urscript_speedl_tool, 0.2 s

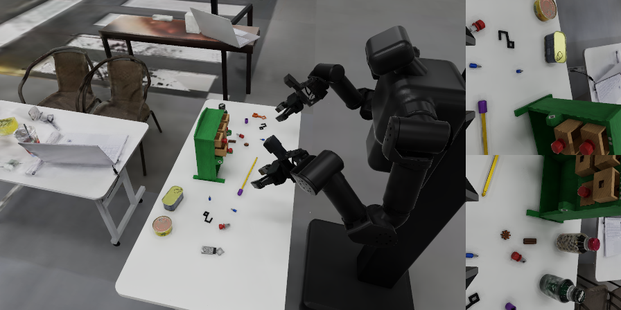R 212 840 1158, -71 70 6, 8 0 100, 65. L 95 835 756, -68 67 30, 43 3 90, 65. Camera 1042, 0 69 73, 100 0 0

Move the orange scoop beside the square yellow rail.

speedl(in_tool([0.004, 0.001, -0.024, 0.07, -0.37, -0.05]), a=5) # right
rq_move(103) # right
speedl(in_tool([-0.006, 0.016, -0.022, -0.11, -0.39, 0.03]), a=5) # left
rq_move(101) # left
